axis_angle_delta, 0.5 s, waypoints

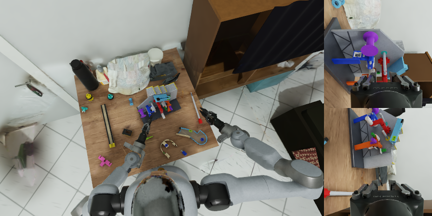R 460 -294 174, 77 57 -28, 34 0 94, 26. L 443 34 156, 90 -43 1, -1 0 100, 32. Camera 78 -21 1264, 36 -2 -93, -8 -100 -1

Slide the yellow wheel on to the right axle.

right rotation: -0.79 0.47 -0.38 0.1; gripper: 2.6
left position: -2.1 19.6 -3.4; rotation: 0.96 -0.17 0.21 13.4; gripper: 3.3
